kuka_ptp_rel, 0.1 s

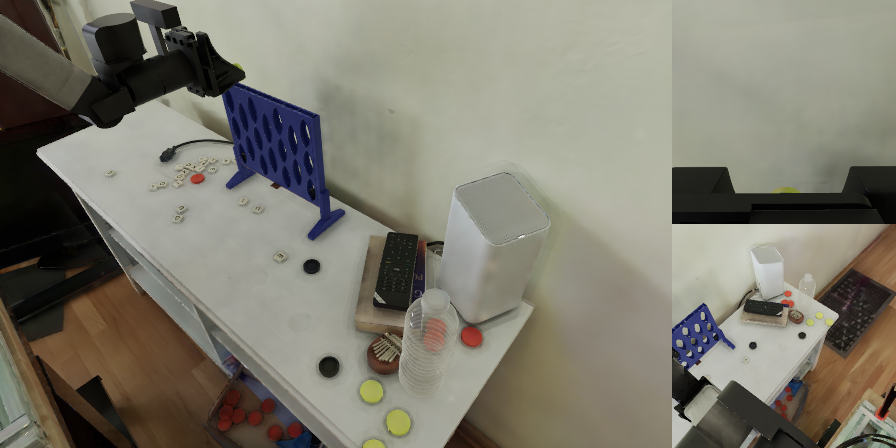R joints 7 121 63 57 4 -1, 577 61 274, 100 6 -1, 6 -100 2, 28. Camera 206 -599 585, 49 54 -69, 71 -70 -5

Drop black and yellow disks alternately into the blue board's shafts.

PTP_REL {A1 -0.01, A2 0.48, A3 -0.24, A4 0.88, A5 0.05, A6 0.00}
GRIP(19.5)
